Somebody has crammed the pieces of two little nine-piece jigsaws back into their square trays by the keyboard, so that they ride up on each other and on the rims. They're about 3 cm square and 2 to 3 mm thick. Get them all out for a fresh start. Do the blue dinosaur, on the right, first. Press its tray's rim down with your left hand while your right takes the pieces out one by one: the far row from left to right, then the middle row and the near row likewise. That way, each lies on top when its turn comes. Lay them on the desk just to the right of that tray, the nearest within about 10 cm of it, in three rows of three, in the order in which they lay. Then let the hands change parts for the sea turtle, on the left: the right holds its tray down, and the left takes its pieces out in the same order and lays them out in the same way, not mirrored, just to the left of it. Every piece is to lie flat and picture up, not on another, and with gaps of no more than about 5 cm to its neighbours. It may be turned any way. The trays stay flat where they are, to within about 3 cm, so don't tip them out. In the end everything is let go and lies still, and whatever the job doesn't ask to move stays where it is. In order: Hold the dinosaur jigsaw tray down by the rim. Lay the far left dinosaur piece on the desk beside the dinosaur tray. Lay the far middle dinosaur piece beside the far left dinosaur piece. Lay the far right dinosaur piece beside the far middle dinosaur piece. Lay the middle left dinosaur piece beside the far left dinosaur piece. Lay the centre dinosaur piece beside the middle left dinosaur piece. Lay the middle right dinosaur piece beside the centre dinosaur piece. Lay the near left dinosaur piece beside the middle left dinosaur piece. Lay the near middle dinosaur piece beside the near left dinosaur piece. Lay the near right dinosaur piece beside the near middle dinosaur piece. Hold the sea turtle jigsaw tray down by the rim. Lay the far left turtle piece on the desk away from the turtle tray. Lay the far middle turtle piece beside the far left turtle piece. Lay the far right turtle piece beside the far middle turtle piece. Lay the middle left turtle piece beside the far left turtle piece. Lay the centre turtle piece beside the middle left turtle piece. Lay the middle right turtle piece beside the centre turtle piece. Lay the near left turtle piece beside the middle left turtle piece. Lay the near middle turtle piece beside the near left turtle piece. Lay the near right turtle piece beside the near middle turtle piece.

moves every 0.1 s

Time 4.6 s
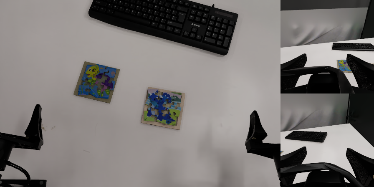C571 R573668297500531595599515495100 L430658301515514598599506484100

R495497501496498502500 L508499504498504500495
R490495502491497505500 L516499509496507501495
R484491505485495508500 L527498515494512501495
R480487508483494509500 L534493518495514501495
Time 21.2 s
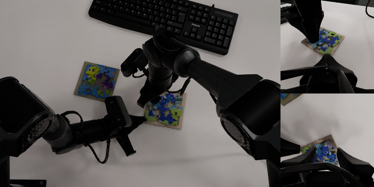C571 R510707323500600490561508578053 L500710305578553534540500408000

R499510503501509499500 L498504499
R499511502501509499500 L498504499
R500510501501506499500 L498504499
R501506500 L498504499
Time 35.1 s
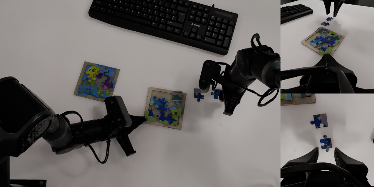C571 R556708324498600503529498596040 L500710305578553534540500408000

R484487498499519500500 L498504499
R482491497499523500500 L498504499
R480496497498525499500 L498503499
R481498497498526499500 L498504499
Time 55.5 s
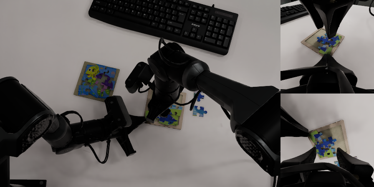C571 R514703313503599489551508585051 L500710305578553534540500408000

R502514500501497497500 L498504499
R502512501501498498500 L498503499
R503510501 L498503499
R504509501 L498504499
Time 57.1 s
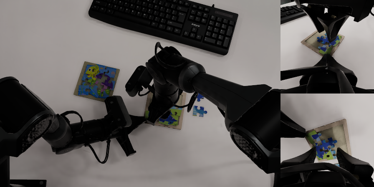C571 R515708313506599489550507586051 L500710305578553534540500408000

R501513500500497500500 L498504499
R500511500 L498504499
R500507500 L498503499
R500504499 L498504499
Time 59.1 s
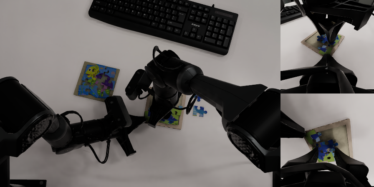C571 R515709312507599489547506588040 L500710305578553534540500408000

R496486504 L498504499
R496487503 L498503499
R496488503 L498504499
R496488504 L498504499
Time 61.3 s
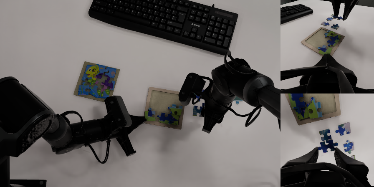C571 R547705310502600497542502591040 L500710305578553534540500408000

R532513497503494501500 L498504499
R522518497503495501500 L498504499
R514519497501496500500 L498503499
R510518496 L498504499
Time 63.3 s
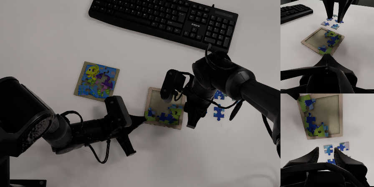C571 R533703312498600496532505595038 L500710305578553534540500408000

R482506496496499500500 L498504499
R482506496496499500500 L498504499
R484505495497499500500 L498504499
R486505495497500500500 L498504499
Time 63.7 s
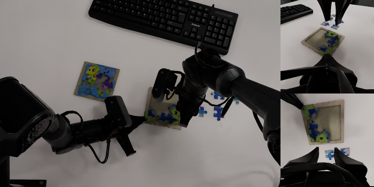C571 R528703313498600494531506595038 L500710305578553534540500408000

R489505495 L498503499
R493509496498499499500 L498504499
R497511496498498499500 L498504499
R498513496499497498500 L498504499
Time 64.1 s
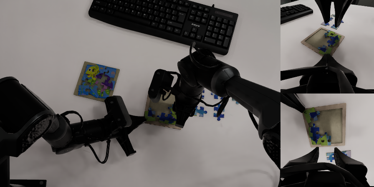C571 R526704312499600493531507595038 L500710305578553534540500408000

R499513497499497498500 L498504499
R499511498 L498504499
R499509498 L498504499
R499507498 L498504499
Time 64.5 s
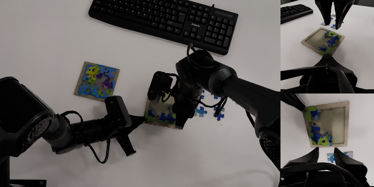C571 R526705312500600492530508595038 L500710305578553534540500408000

R499506499 L498504499
R499506499 L498504499
R499506499 L498504499
R499505499 L498504499
R500504499 L498504499
R500502499 L498504499
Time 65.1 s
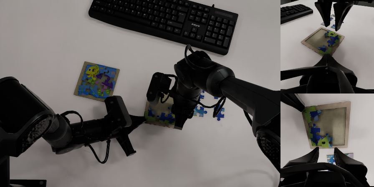C571 R526706312500600492529508595038 L500710305578553534540500408000

L497504499
L498504499
L498504499
L498503499
L498504499
R501507499500498500500 L498504499
R500513499500496500500 L498504499
R500514499500496500500 L498504499
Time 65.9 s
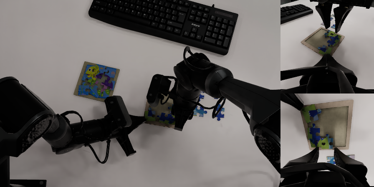C571 R526709311501600492528508596038 L500710305578553534540500408000

R500511499500497500500 L498504499
R500507499 L498503499
R501505499 L498504499
R501503499500499500495 L498504499
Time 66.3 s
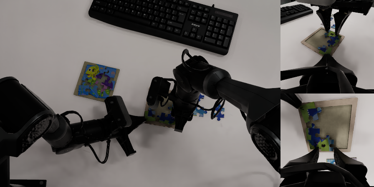C571 R526711311501600492526507596036 L500710305578553534540500408000

R501503499500499500495 L498503499
R500502498500499500495 L498504499
R501502497499499500495 L498504499
R501502497499499500495 L498503499
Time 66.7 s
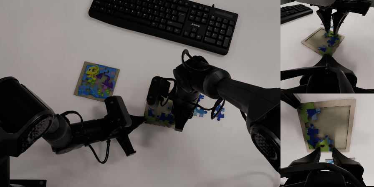C571 R526711312501600493526506596029 L500710305578553534540500408000

R501502497499499500495 L498504499
R501502497499500499495 L498504499
R501502497499500499495 L498504499
R501502497499500499495 L498504499
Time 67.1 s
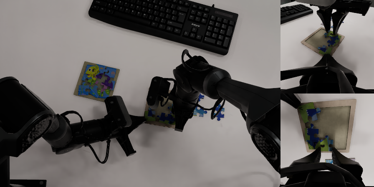C571 R526711312501600493525506597028 L500710305578553534540500408000

R499496499500501500509 L498503499
R498490502500502500500 L498504499
R498485502 L498504499
R498481502 L498504499
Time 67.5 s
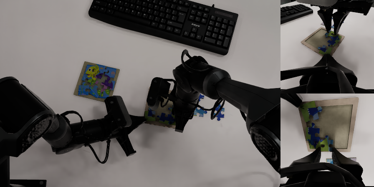C571 R526711311502600491525508596028 L500710305578553534540500408000

R497482504 L498504499
R495484508503502502500 L498504499
R494487510503502502500 L498503499
R493488510503501502500 L498504499
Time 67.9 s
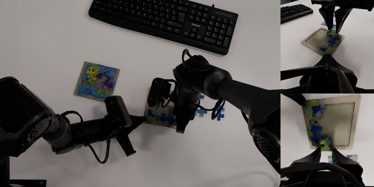C571 R527709310503599490525509596028 L500710305578553534540500408000

R494488510503501503500 L498504499
R494488509503501503500 L498503499
R496491507503501502500 L498504499
R497494504 L498504499
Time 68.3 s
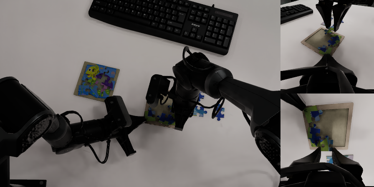C571 R525707312501600493525507596028 L500710305578553534540500408000

R499497502 L498503499
L498504499
L498504499
L498504499
L498504499
R513500500501498500500 L498504499
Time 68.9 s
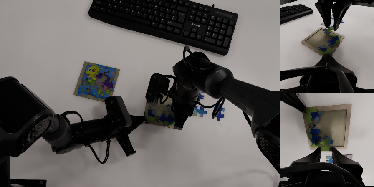C571 R525706312500600493526506596028 L500710305578553534540500408000

R527500499502497501500 L498504499
R539501498503495501500 L498504499
R545503498503494501500 L498504499
R546503499504493501500 L498503499
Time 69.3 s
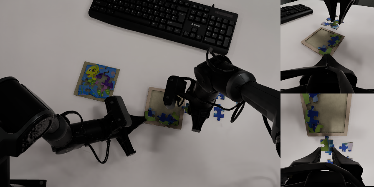C571 R537705311499600495523505597028 L500710305578553534540500408000

R533503500503494501500 L498504499
R533503500503494500500 L498504499
R537503499503494501500 L498503499
R544504498503493501500 L498504499
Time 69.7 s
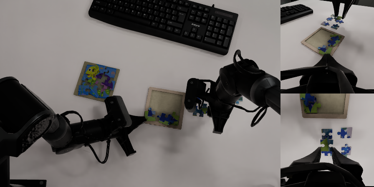C571 R549705310498600498518502598028 L500710305578553534540500408000

R532504498503494500500 L498504499
R531504498503494501500 L498503499
R535505498503495501500 L498504499
R543506497503493501500 L498504499
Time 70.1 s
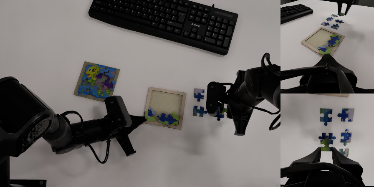C571 R560705310497600501512499599028 L500710305578553534540500408000

R530506497502495501500 L498504499
R520511497502496501500 L498504499
R515516498501498501500 L498504499
R512518496 L498504499
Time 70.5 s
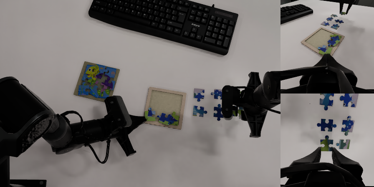C571 R568707310496600504508496600028 L500710305578553534540500408000

R508519493499500502500 L498504499
R504516492 L498504499
R501512493 L498504499
R500507496498500500514 L498504499
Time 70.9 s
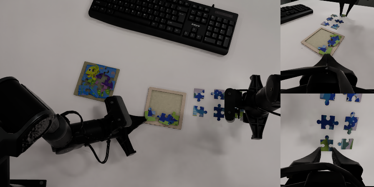C571 R569710310495600504508496600031 L500710305578553534540500408000

R499503498499500499507 L498504499
R499498498 L498504499
R500493498 L498504499
R495487499499504500518 L498504499
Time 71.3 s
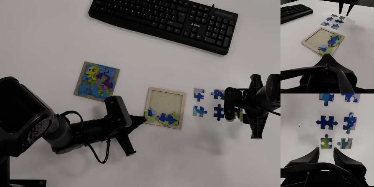C571 R568709310495600505510496599040 L500710305578553534540500408000

R490484498499510500518 L498504499
R484487498499517499508 L498504499
R482491497498521499500 L497504499
R480496497498524499500 L497504499
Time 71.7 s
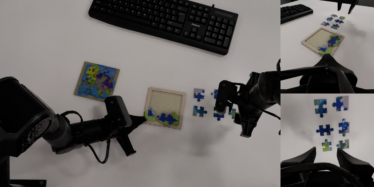C571 R563704310496600504528497596053 L500710305578553534540500408000

R480498497499525499500 L498504499
R479500498499525499500 L498503499
R479501499499525499500 L498503499
R479501499499525499500 L498504499
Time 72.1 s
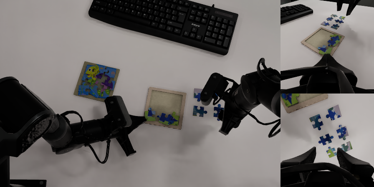C571 R555703310498600505554497584053 L500710305578553534540500408000

R480503498498525499500 L498504499
R480504497497525498500 L498504499
R480505496497524498500 L498504499
R480505497497525499500 L498504499
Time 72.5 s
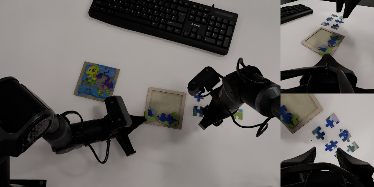C571 R548703309500600504575497566053 L500710305578553534540500408000

R480505497497525499500 L498503499
R480505497497525499500 L498503499
R479505497498525499500 L498504499
R479505496498525499500 L498504499
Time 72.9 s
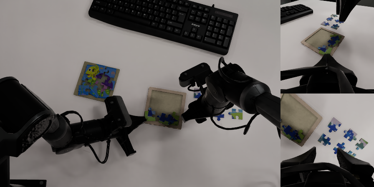C571 R541703309501600503591498542053 L500710305578553534540500408000

R479504496497525499500 L498503499
R479504496497525499500 L498504499
R479505496497525499500 L498504499
R479505496497526500500 L498503499
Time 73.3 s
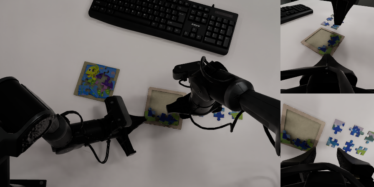C571 R534703309502600502599498516053 L500710305578553534540500408000

R478505495497526500500 L498504499
R478505495497526500500 L498504499
R478506495497525500500 L498503499
R478506495497525500500 L498504499
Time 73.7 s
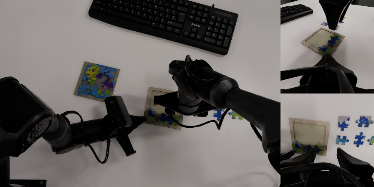C571 R526703309501600501599499488053 L500710305578553534540500408000

R478506496497526500500 L498504499
R479505495497526500500 L498503499
R479505495497526500500 L498504499
R479505495497526500500 L498504499
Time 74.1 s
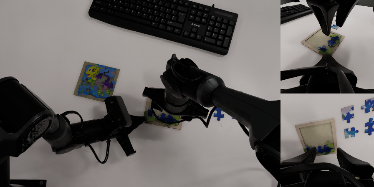C571 R518703309500600500592500460053 L500710305578553534540500408000

R478506495498525500500 L498503499
R478506495498525500500 L498504499
R478506495497525500500 L498504499
R479506495497525500500 L498503499
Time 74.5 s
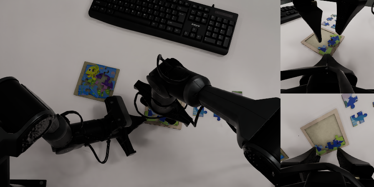C571 R511703308499600500577501436053 L500710305578553534540500408000

R481506495497523499500 L498504499
R487506495498518499500 L498504499
R490506495498515499500 L498503499
R491506496498513499500 L498504499
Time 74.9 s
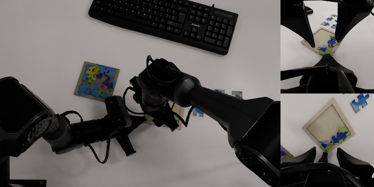C571 R505703308498600500562501422053 L500710305578553534540500408000

R491506496498512499500 L498504499
R495506496498508499500 L498503499
R499509496498503498500 L498504499
R501512497499499498500 L498504499
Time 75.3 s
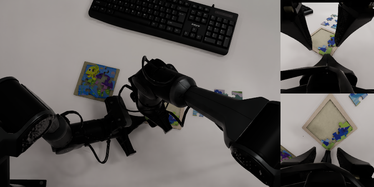C571 R503704308498600500555501417053 L500710305578553534540500408000

R501514497499498498500 L498503499
R501514498500497498500 L498503499
R502512498500498498500 L498504499
R502510498 L498504499
